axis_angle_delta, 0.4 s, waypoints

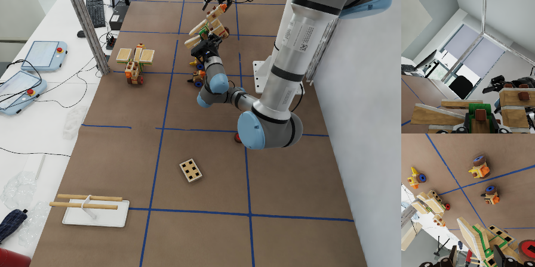R 392 -60 341, 51 50 -70, -84 46 -28, 62. L 408 86 313, 21 -97 10, -77 -11 62, 32. Camera 385 1124 1007, 2 -57 -82, -100 -4 0

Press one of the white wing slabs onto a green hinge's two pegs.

right position: -4.5 -3.4 -3.5; rotation: -0.15 -0.89 0.42 42.7; gripper: 4.5
left position: 1.6 -3.4 -2.2; rotation: 0.07 0.99 -0.15 35.3; gripper: 0.0
